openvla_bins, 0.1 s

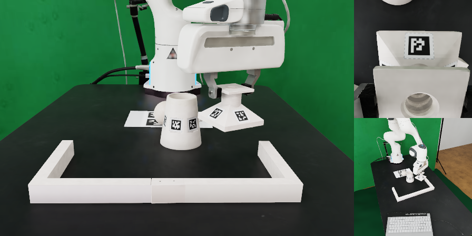R 95 -50 595, -2 95 30, 88 -12 46, 54. Camera 265, 2 -95 -30

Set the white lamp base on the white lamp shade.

121 113 131 128 128 128 42
